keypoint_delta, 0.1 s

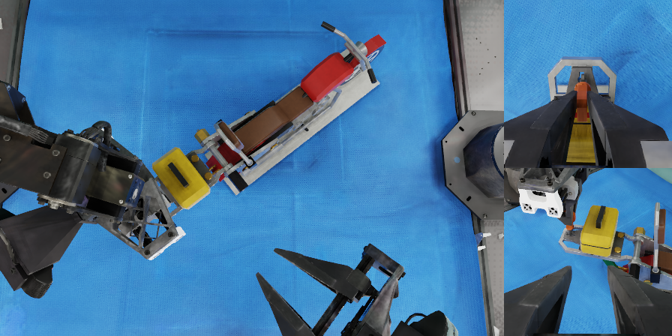R 38 385 -29, -74 32 59, 62 -1 78, 26. L -120 479 52, 2 100 1, -62 0 78, 6. Camera 675, 4 98 19, 100 -4 0

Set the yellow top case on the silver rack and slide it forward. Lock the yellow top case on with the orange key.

R500500500497500496503500504 L501510500504500495496500505
